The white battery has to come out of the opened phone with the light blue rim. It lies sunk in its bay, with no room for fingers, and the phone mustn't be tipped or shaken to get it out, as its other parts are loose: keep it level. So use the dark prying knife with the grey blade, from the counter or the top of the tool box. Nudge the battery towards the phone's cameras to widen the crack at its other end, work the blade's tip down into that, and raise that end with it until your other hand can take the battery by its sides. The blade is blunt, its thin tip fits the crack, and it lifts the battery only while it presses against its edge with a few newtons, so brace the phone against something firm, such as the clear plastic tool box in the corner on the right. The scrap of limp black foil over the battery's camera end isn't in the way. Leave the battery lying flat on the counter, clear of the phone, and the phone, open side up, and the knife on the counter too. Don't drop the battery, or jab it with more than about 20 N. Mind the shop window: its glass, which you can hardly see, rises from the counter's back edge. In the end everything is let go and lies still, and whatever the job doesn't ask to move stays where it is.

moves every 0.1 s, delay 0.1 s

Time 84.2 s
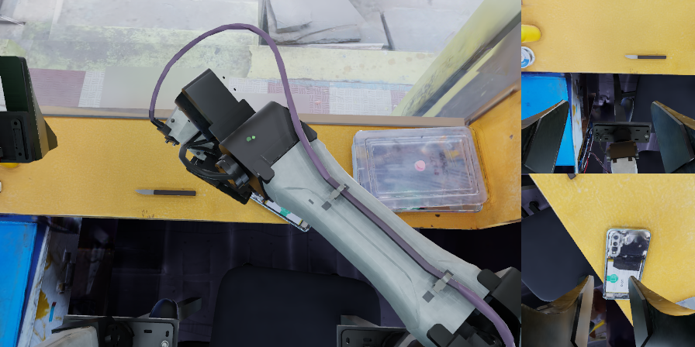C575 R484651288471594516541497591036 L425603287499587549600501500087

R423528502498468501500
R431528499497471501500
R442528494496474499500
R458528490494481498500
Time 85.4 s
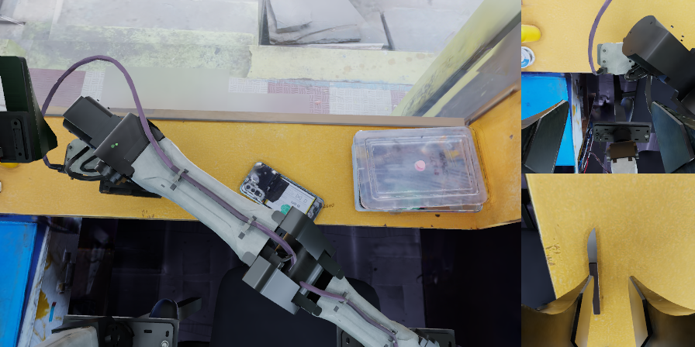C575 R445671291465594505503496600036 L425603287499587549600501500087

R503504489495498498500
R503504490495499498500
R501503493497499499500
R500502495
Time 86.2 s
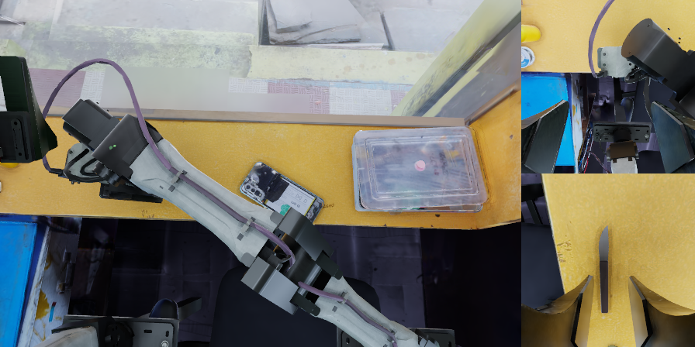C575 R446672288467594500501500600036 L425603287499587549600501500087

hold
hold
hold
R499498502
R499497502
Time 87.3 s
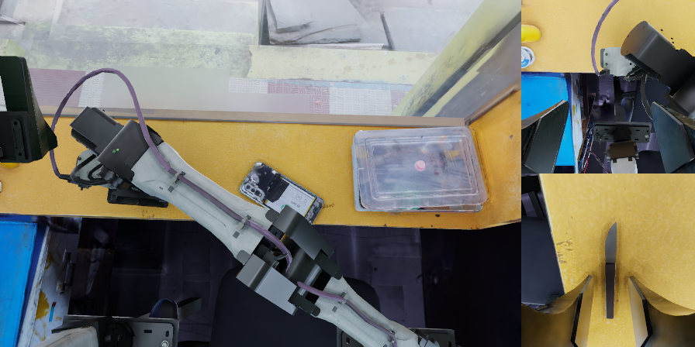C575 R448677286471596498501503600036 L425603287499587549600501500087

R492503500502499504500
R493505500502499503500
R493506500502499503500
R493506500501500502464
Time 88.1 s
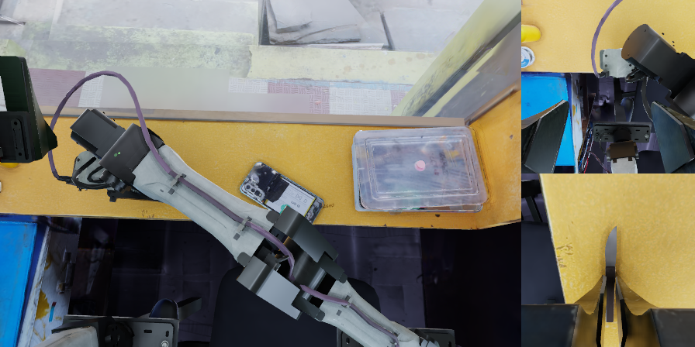C575 R447677286468595499501501600009 L425603287499587549600501500087

R495506499500500501491
R495506499
R496506499
R497506499
R500506499
R500505499
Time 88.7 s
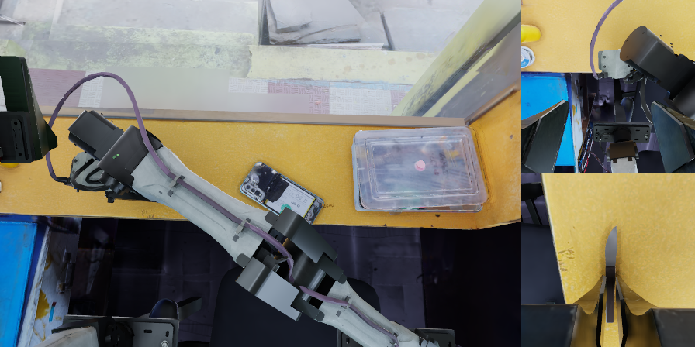C575 R446677286467594500501500600010 L425603287499587549600501500087

R500505499
R506492498499501500491
R512479497499503500491
R528468494499509499491
R543458492499515499491
R561450490500523500491
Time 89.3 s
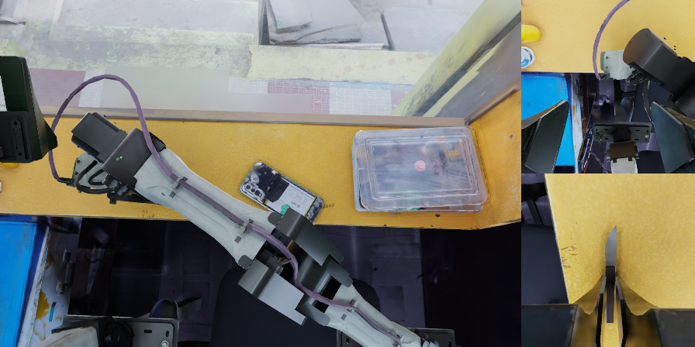C575 R451677282470595498505503600010 L425603287499587549600501500087

R567441495504529502491
R568437505508536505491
R565437512510540506491
R564446511510544504491
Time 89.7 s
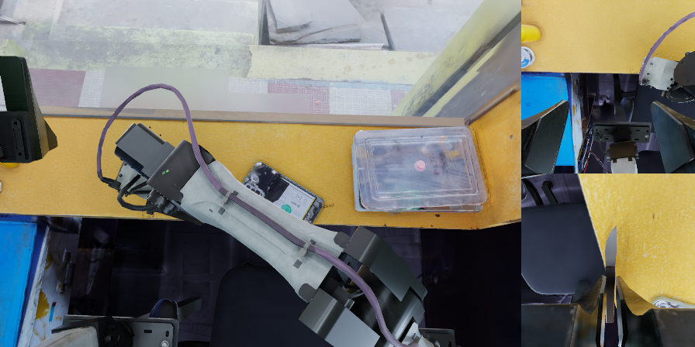C575 R474666276473596504532506594010 L425603287499587549600501500087

R564455508508546502491
R566460505507548501491 L521515498498491499500
R567461503507550500491 L541529497496482498500
R569461502508551500491 L557539495495474498500
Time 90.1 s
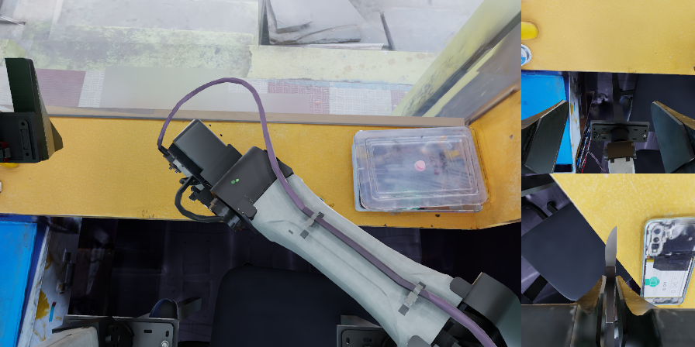C575 R492658275477596517569504572010 L431609286499590543600500502087

R571461500507551499491 L557534498499467499500
R576465497505551498491 L552532500501461499500
R580468494504551497491 L551532502502458499500
R584473490502550496491 L552537504501458499500
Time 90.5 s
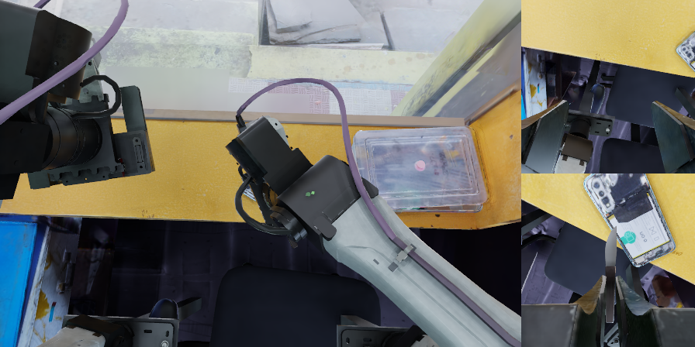C575 R510651275486595529594504532010 L453622283490593534597501525087

R586475487502550495491 L554542506500460499500
R588477486501549495491 L555544506500462499500
R589479484501549494491 L556543506502465499500
R589481482500548494491 L556543506502467499500
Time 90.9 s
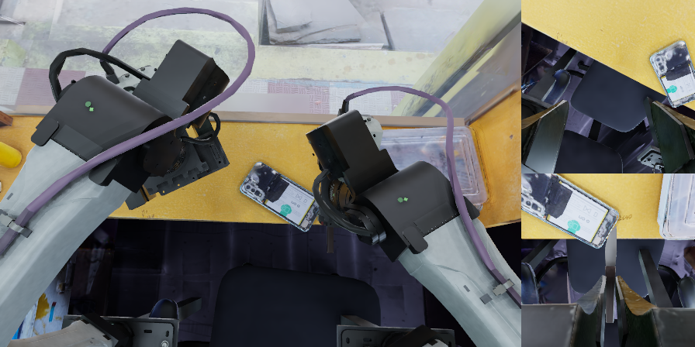C575 R534646275501595532599504484010 L473636283481595525585504552087

R588482480500547494491 L557543507503469499500
R587483478499546494491 L559542508503470499500
R585483476499545494491 L561538510504471498500
R559485478498531495491 L557535510504474497500
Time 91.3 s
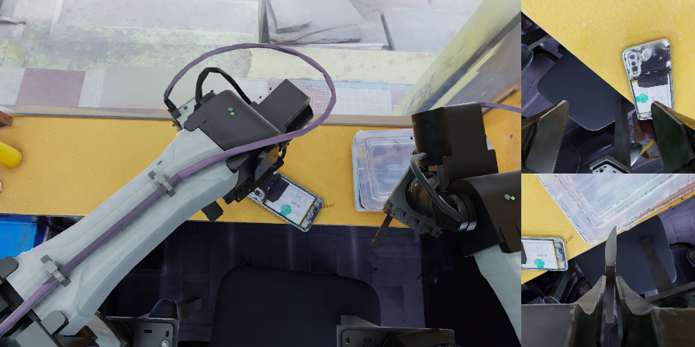C575 R559644274517595527579503438010 L492653284474595517570506571087

R533486480499517495491 L550535507503476497500
R514486484499506495491 L537533504502481498500
R510486486500503495491 L527532502501485498500
R510486487500503495491 L516530501501490499500
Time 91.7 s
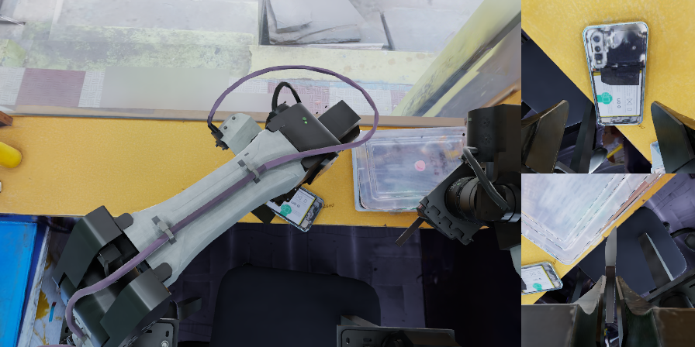C575 R565644272520595523570502429010 L505665285473595515556503582087

R510485487501503495491 L509529502501493499500
R509486489501502495491 L503521500500496500500
R506489493501501496491 L499515497499497502500
R504493497 L498509496499498502500
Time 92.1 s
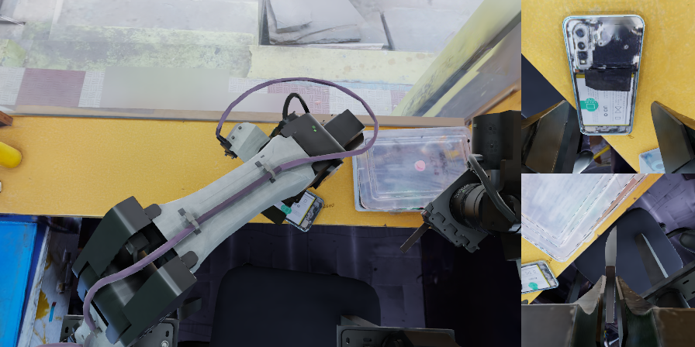C575 R567641270524594523569500428010 L508671287475595516553500585087

R502498499 L497507496498499503500
L496507495498499503500
L495506494498499503500
R500500502 L495505494498499503500
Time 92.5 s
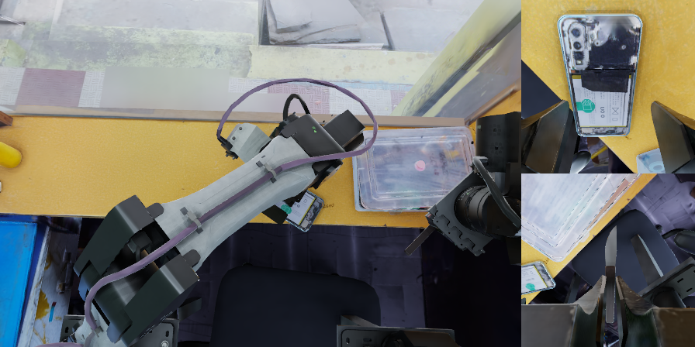C575 R568640269525594523569499428010 L509671287475596516552499586087

R500501502 L496504495498500503500
R500501502 L496503497498500502500
L496501497
L496499498
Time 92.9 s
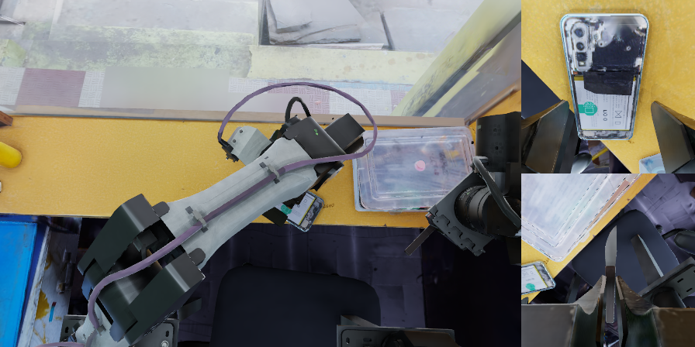C575 R568640269525594523569499428010 L508673286474595515552501586087

L497499498
L497498498
L497498498
L498499499
hold
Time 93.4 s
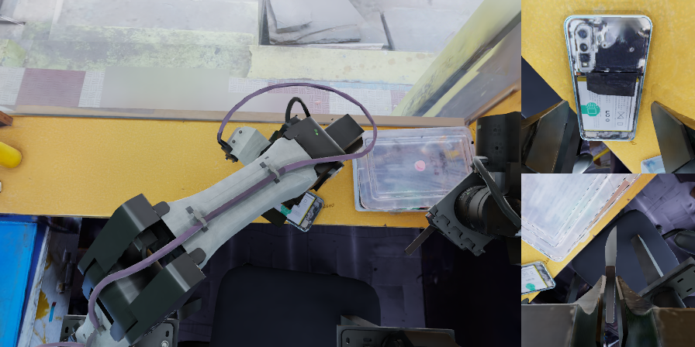C575 R568640269525594523569499428010 L508673286473595514552502586087

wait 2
L500503500
L500506500
L500509500
L502510501
